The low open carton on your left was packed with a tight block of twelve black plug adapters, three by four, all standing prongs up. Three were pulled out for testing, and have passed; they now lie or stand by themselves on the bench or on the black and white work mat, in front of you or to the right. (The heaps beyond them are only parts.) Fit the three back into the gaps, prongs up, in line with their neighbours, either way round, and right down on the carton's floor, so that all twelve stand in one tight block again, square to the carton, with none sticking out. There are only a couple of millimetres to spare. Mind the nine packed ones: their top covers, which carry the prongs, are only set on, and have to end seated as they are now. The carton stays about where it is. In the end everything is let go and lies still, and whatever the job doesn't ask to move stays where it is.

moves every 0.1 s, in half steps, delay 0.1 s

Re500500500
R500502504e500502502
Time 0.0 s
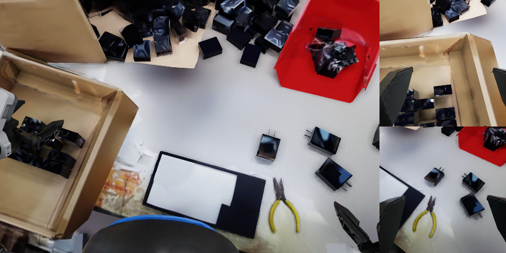C570 R570625269470559575594505534082e567623207 L437633303534561572591498458082e427623238

R503506508500502500500e498504502
R505512514502504500500e498504504
R505514518502506500500e496506504
R502516524502506502500e496508506
R502518528502506502500e497510510
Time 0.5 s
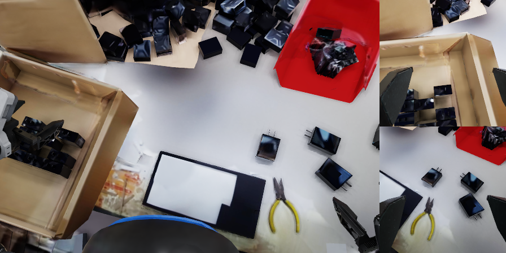C570 R571627271472559576595505531082e566624208 L437633303534561572591498458082e427623238

R502524530504508502500e493512509
R503526534504508502500e493512509
R499528538504510502500e493512511
R497528540504510502500e493512515
R493530541504510502500e491514515
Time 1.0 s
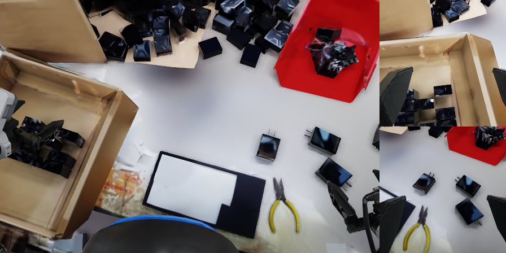C570 R572633278478557579597506523082e565627210 L437633303534561572591498458082e427623238

R493532543504512502500e491514517
R489534543502512502500e491514517
R485534543502514504500e489514519
R481534544502514504500e489514519
R477536542502516504500e487514519
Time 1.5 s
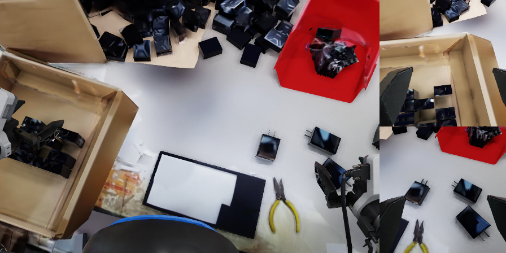C570 R571641287486556581599507512082e563630214 L437633303534561572591498458082e427623238

R475536540500516504500e487514519
R471534538498516504500e488514521
R469534537498516504500e488514521
R466534531496516504500e485514519
R464534527496516504500e485512519
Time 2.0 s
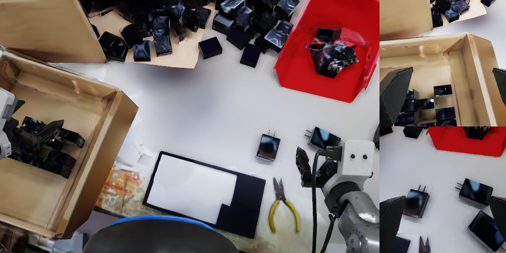C570 R567651294497558581600510497082e560633218 L437633303534561572591498458082e427623238

R462532523494514502500e485512519
R459532519494514502500e485512519
R457530515492514503500e486510521
R457528512492514503500e485510519
R459526509490512501500e486508521
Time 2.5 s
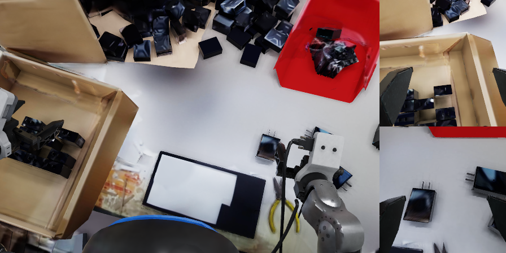C570 R561659297506564577598509484082e557635221 L437633303534561572591498458082e427623238

R458524505490510499500e485508519
R460520501490510499500e487506517
R462518499490508499500e487506515
R464514497490506499500e487506515
R466512497492506499500e487506513
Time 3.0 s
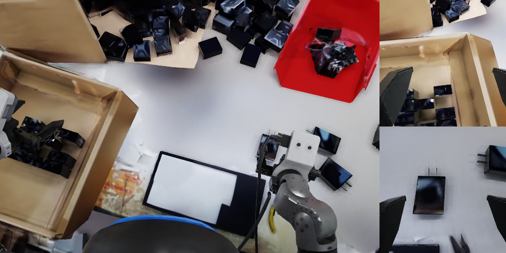C570 R554666297515571569596505474082e554637225 L437633303534561572591498458082e427623238

R468508497494504498500e489504511
R472504498496504498500e491504511
R476502500496502498500e493502511
R478498502e495502510
R482496503e496502506
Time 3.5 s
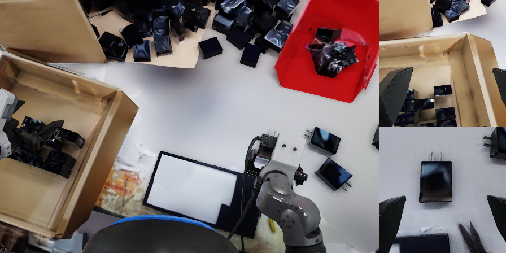C570 R550669294521576562595500469082e552638226 L437633303534561572591498458082e427623238

R487492507e496502506
R489492507
R491492507
R491492507
R491492507
R491492507
R491492507
R491492507
R493492507
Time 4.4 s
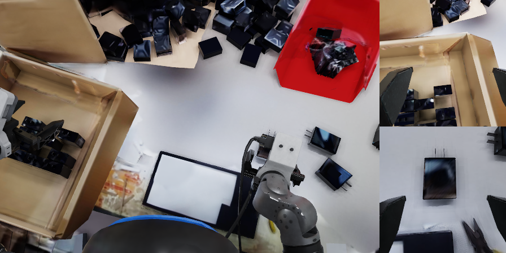C570 R548670294520576561595500469082e551638227 L437633303534561572591498458082e427623238

R495492506
R496492506
R498494504
R498494504
R498496502
R500496502
R498496502
R498496502
R498496502
R498496502
R498496502
R498496502
R498496502
R498496502
R498496502
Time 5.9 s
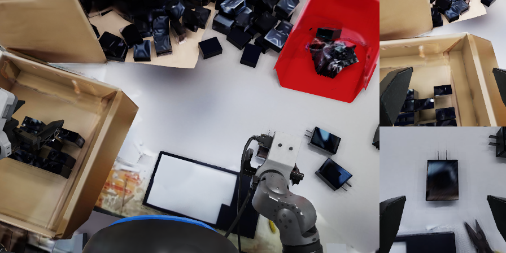C570 R548669295520576562595500469082e551638227 L437633303534561572591498458082e427623238

hold
hold
hold
R500506506500502500490 L504500498500500500460
R503512510500502500490 L508498497500500502460
R505522512498502500495 L513494493502504504469
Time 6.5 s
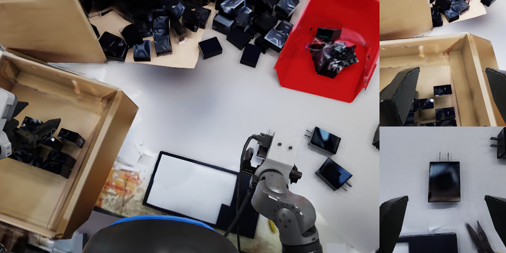C570 R547669295519575563595501469075e551638227 L437633302534561572591498458058e427623238

R507526511 L515492491502506506488
R509528513 L517490487503508510500
R509528515 L517488487505510512500
R509528515 L515484483505514518500
R509528515 L513478483508518521500
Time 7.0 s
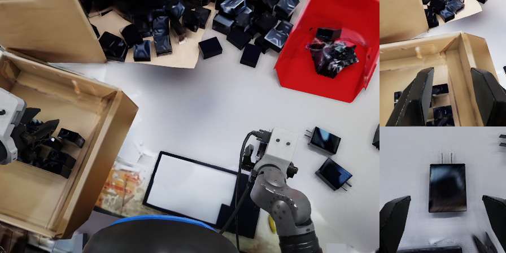C570 R548674299519576562595502469072e551638230 L440632300534561571589504454037e427623237

R509530513 L513476481508522523500
R509530513 L513476483508524523500
R509526511 L511476483506524524500
R507520509 L511478483504524524500
R506512504 L513480483504524524500
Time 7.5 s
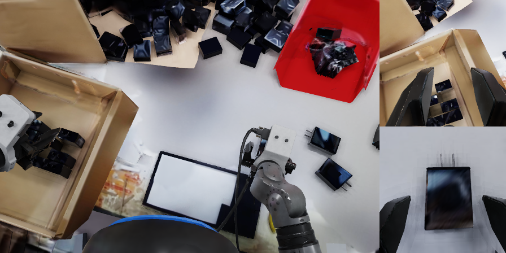C570 R549679302519576562595502468072e550638232 L442628296536565568578519441037e424618234

R504506502 L513480483502524524500
R504504500500500498460 L513480485502522520500
R504504500500502498460 L513482485499522518500
R502502500500502498460 L513484485497520516500
R504502500500500498460 L513486487495520514500
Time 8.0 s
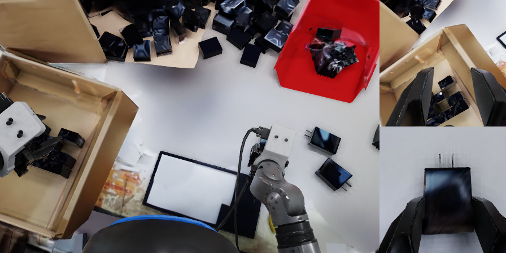C570 R549680302520576562595502468042e550638233 L445624292537570561563530428037e422613232

R504502500498500498460 L513488487493518511500
R504502498498500498460 L515488489491518509500
R504492498 L515490489491516507500
R504480500 L515492491488514505500
R500470500502498500490 L513494493490512501500e496468504
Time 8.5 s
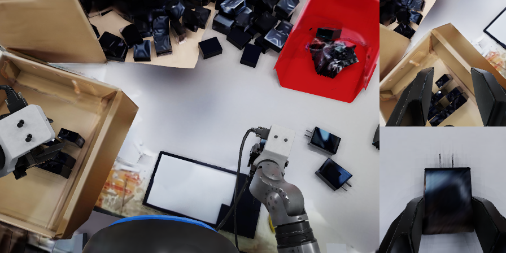C570 R549680302520576562595501468042e550638233 L448622289539575553550530419037e420607234

R496466502504494504490 L512494495490508499500e496470502
R492466503506492505490 L510496495492506499500
R496472500504492504490 L508494499494504498500
R488474501506488505490 L508496499494504496500
R482476501509482509490 L508494499492506497500
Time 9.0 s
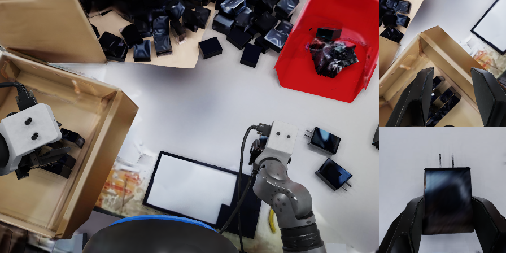C570 R547673303515574565596504473042e552637232 L452621288543579543543524413037e420602235

R478476502511480511490 L508496497492506497500
R476478500511476513490 L512496497487506493500
R472478500513474513490 L516496497487506491500
R480484502509482509490 L510496499489504493500
R478484502509480509490 L510500499489504491500
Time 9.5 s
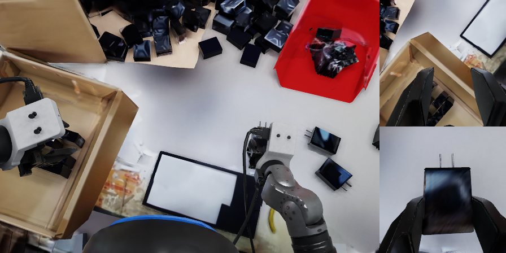C570 R543669303498569572599513490042e556635229 L455621287549580534539515409037e420599237

R478484500511476511490 L512498499489504489500
R474480498513472513490 L516498499487506487500e502476504
R472480498511472513490 L516500499485504487500e502476504
R474480498511472511490 L518498501485504483500
R476482496511472511490 L520498502486504481500
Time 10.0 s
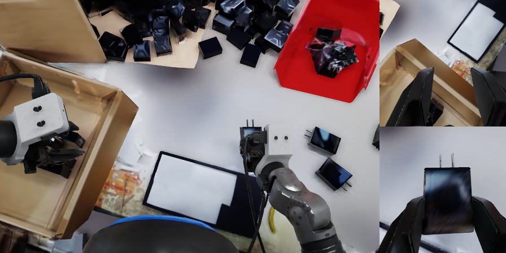C570 R536665303477563574597523511042e560633228 L459621286558578524536503407037e421596238

R476482496511470511490 L518502501484504479500
R478482496509470511490 L520504500484502479500
R482484495507472511490 L522504502484502477500
R482484495507472511490 L522502502484502475500
R482482497507472509490 L520502502484502475500
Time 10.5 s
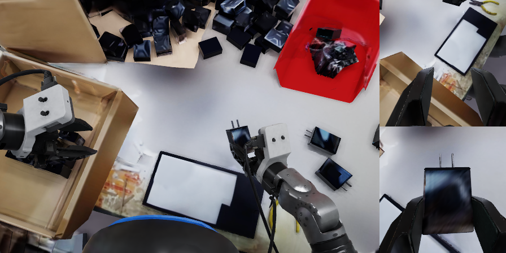C570 R530662301456556570590530533042e564631228 L464621286568572515532490406037e421597242

R482482495507472509490 L520500502486502475500
R482482495507472509490 L522500502488502475500
R483484493507472511490 L522498504488502475500
R483482493505472512490 L522498504490502475500
R483482493505472512490 L522498504490502475500
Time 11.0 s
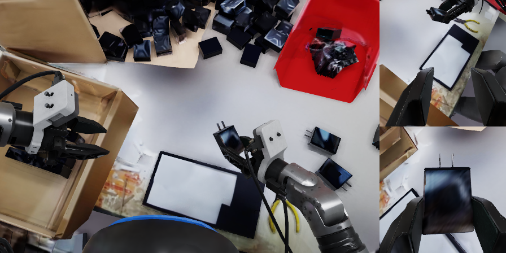C570 R523658299433546558574536556042e566628231 L469623286581558506526472408037e423603245

R483480493505470510490 L522498504490502475500
R485482493505470510490 L520498504490502475500
R485482493503472510490 L520498504492502475500
R485482491501474512490 L520498504492502477500
R494486496501482508490 L514498505495502484500e502504504
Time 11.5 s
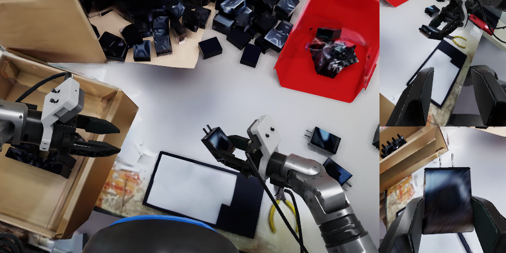C570 R517654297417538541555540573042e567627235 L474624287590544500520461410037e424609247

R496486496503482508490 L512498505497502484500e502502504
R492482495503480508490 L514498505497500484500
R494484496503482508490 L512494505499500484500
R492484497501482508490 L514496503497500486500
R490482495501480510490 L514498505497500486500
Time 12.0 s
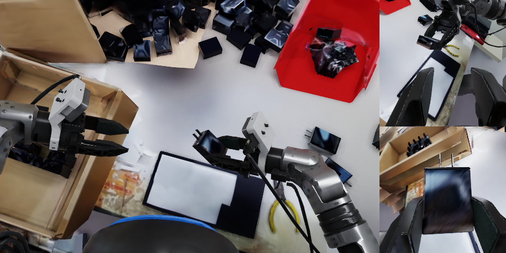C570 R513650294409531526538543582042e567626239 L477625287594534498514455412037e425611248

R490482495501482510490 L514498503497500488500
R490482495501482510490 L512498503499500492500
R488478495501480510490 L512498501500500494500
R485476493501480510490 L514498501
R492484497499488508490 L510496499
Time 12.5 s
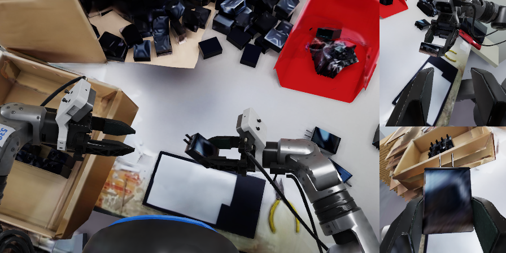C570 R508646292403524509520546587042e565625244 L479627288596530497512452413037e426613249

R492484497499488508490 L510496499
R490480499499488508490 L510498499
R486478497501486508490 L512498499
R488478495499486508490 L512498497
R492482499499490508490 L510496497
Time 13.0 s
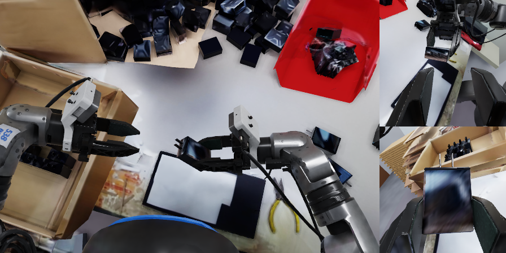C570 R504643289402519497506547588042e564625247 L481627287596529497512453413037e427614249

R494484500498494506490 L508496499
R492482501498496506490 L506494500
R490480501500496506490 L506494500
R490478501500496506490 L504494500
R492480501500496506490 L504494500
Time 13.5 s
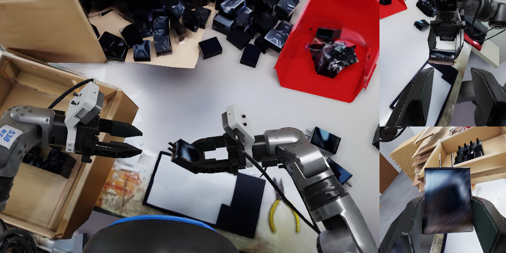C570 R502641288402516491499548588042e562625249 L482628287596529497512452413037e427615249

R492480501500496506490 L506494500
R492480503500496506490 L506494500
R494482502 L506494500
R494482502 L504494500
R496484502500500504490 L504494500
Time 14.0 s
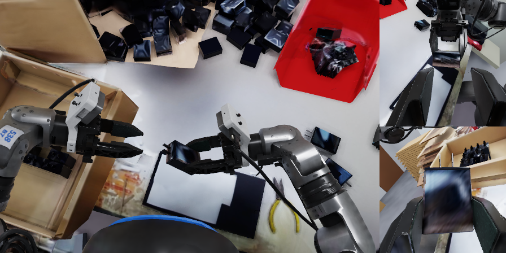C570 R500639286402514487495548588042e561624250 L482628287596529497512453413037e427615249

R496484504498498504490 L504492500
R496484506 L504492500
R496484504 L504494500
R498488506500500504490 L504492500
R498486506 L504492500
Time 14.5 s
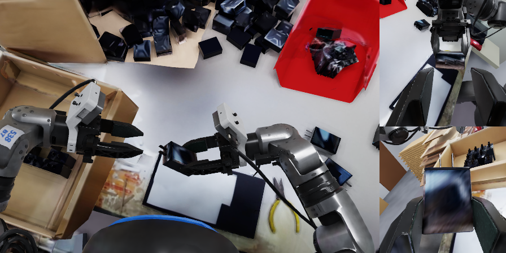C570 R498638286402513484493548587042e561624251 L482628287596529497512452413037e427615249

R498486506 L504492500
R499486508 L504494500
R496486506 L504492500
R496484506 L504494500
R496482506 L502494500
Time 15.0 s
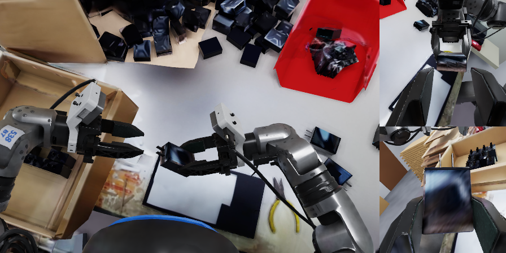C570 R497637285402513483491548587042e561624251 L483628287596529497512452413037e427615249

R498484506 L502494500
R501486508 L502494500
R501488510 L502494500
R503488510 L502494502
R503488510 L502494502
R503488510 L500496502
R503488510 L500496502
R503488510 L500496502
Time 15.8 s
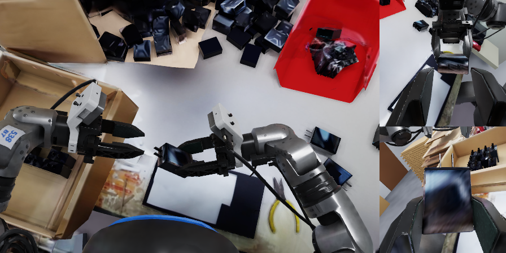C570 R496636285402512483491548587042e561624251 L483628287596529497512452413037e427615249

R503492508 L500496502
R502496506 L500496502
R502498504 L500496502
R502498504 L500496502
L500496500
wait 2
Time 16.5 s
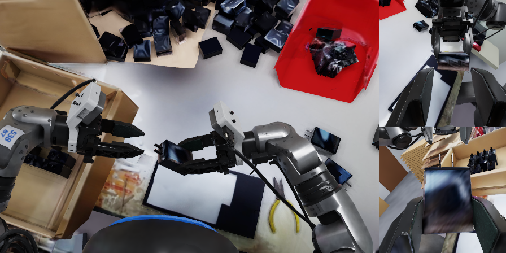C570 R496635285402511484491548588042e561624251 L483628287596528497512452413037e427615249

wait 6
L506504500
L514506499
L520510496500500498500
L524512494
L523514492
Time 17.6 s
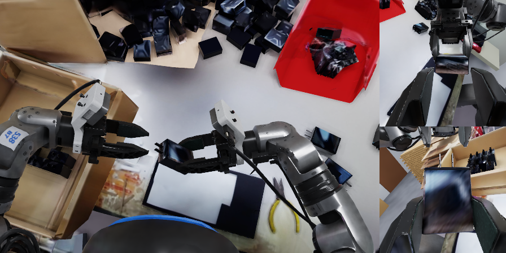C570 R497635286402511484492548588042e561624252 L485628287596527497511453412037e428616249

L523514492500502500500
L517514493
L514512495
L508510497
L506508498
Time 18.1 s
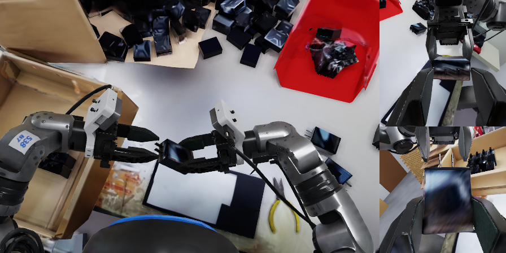C570 R497635286402511484492548588042e561624252 L489630286596526497510453412037e429619250

L502506500500500500463
L502504500500500500463
L502504500500500502479
L502504500500500502487
L502504498500500500487
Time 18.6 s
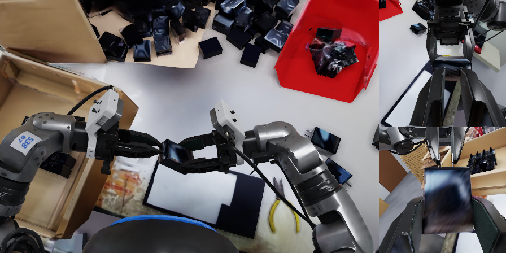C570 R497635286402511484491548587042e561624252 L489630286596526497510453412014e429619249

L500504498500500500487
R500502500500500502525 L500504498
R500500500500500502525
R500500500500500502520
hold
hold
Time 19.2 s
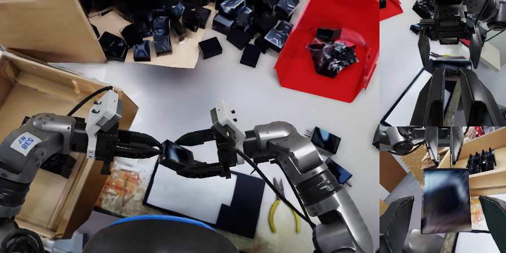C570 R497635286402511485492548588066e561624252 L489631286596526497510453412014e429619249

hold
hold
R506500500
R514500501
R524500504 L494500502
R533500505 L486498503498498502490
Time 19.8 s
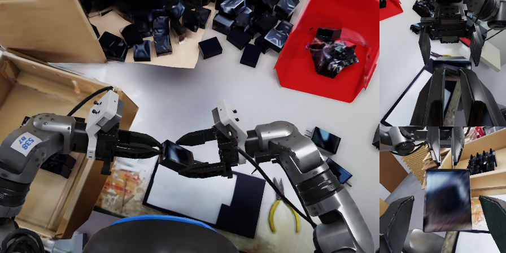C570 R498635286402510484491547588066e561624251 L489631285596526497510454412014e429619249

R535500505 L478496506
R535498505 L474496506498496504490
R533498505498500498506 L469498509498494506490
R533498505500500498506 L467500509499492508490
R533502505500502494500 L463502511499490508490
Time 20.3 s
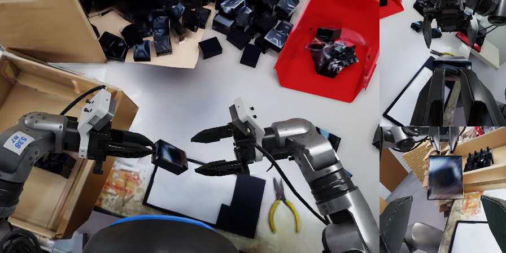C570 R505634287402510484491548587070e564622251 L486630286596528497511453413014e428617248

R535504505501504490500 L461502511499488508490
R534508503501504486500 L459502511499488510490
R532510501499504488500 L463502511499488510490
R530512500499504484500 L465502511499488510490
R532514501499506482500e522474494 L463504511499488510490
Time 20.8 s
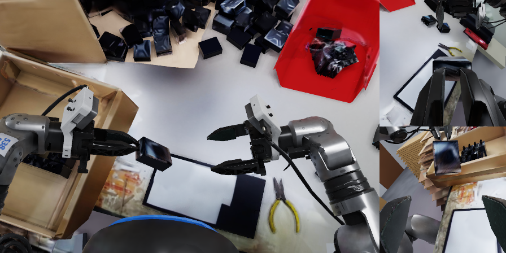C570 R512635288402517486496548588071e567619250 L479631287594533503520452415014e426615246

R532516501500506480500e524472494 L461504511499486512490
R528514500499504482500 L461506511499486512490
R526514500500504480500 L461504511497486512490
R530514500500506478500 L461506511497486512490
R532516499500506476500 L459506509497486512490
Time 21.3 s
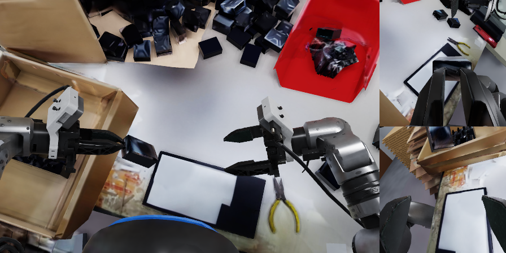C570 R519638288405531490507548587071e571614248 L472632288591539510529452417014e424612243

R532518499498508476500 L459506509497484512490
R534520499498508476500 L461504511497484514490
R534520499498508476500 L461504511497484514490
R534520501498508474500 L459506511497484514490
R536520501498506474500 L459506511497484514490
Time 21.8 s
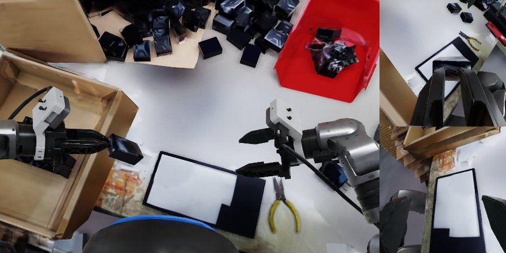C570 R526641288411546495519546587071e574610246 L465634289587547516540452422014e422609241

R536520499496506474500 L459504511497484514490
R536518501498508474500 L457504510497484516490
R536518501498508474500 L457504510495484516490
R536518503498508474500 L457504512495484516490
R538518503498506474500 L457504512495482516490
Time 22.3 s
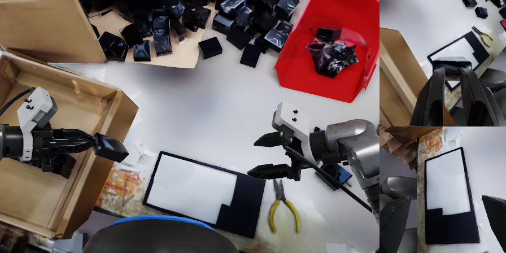C570 R532644288419559497529544585071e576607245 L459636290581554522550454427014e421606240

R538516503498506474500 L457504510497482516490
R540518503498508474500 L457504510497482516490
R540518503498508474500 L457502510497482516490
R540516503498508474500 L455502510495482516490
R540516503498506474500 L455502510495482516490
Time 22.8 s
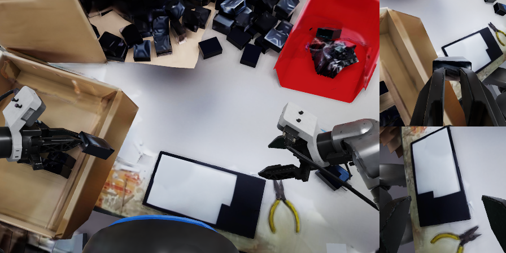C570 R539647288431572499541540582071e577604245 L452637291572563528562457435014e421604239

R542516501496506474500 L455502510495482518490
R542516503496506474500 L455502510495484518490
R544516502498508474500 L454502508495484518490
R546516502498508474500 L452502508495482518490
R546514502498508472500 L452502508493482519490
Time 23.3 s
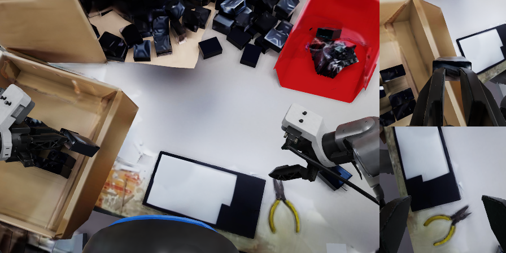C570 R545650288443582499549535580071e577602246 L445639292563571532572462442014e421601239

R545514504498508474500 L452502508493482519490
R546514502496508474500 L452502506494482521490
R546514502496506474500 L450504504494480521490
R550514504496508474500 L450500504494480521490
R550514502496508474500 L450500504496480520490
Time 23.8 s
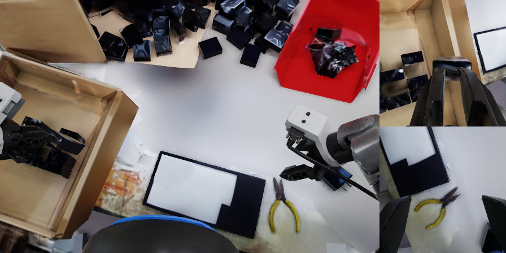C570 R551652289455589498555529578071e576600247 L439640293553578534581467451014e421600239

R548514502496508474500 L450500504494482521490
R548512502498506474500 L450500504494482521490e503498508
R548514502498506474500 L448500504494480521490
R548514502496506476500 L450504502493480519490
R548512504496506476500 L454504504493482519490
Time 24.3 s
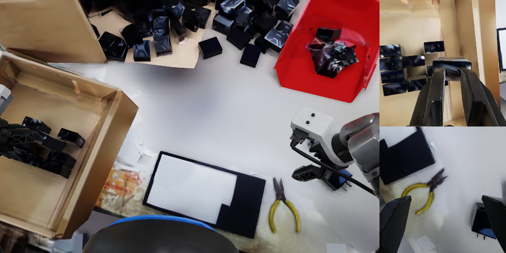C570 R559655289470595496561522576071e576600248 L430640294537585536590477462014e421599241

R548512502496506476500 L454508502491482519490
R548512502496506476500 L458512499493482517490
R546512502496506476500 L462516497493484515490
R546512502498504476500 L472518498497490512490
R548512500498504476500 L478520498501494512490
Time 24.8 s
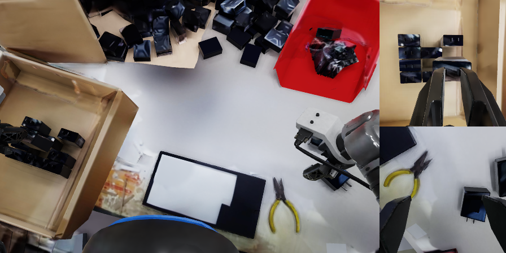C570 R566658289484598494565515574071e575600250 L424642295525590535594485471014e422600243

R548512502498504476500 L482522497503496512490
R548512504498504476500 L488518503507498511490
R548514504498504476500 L491512507507500509490
R548514502498504478500 L490510505507500507490
R548514502498504478500 L490508505505498508490
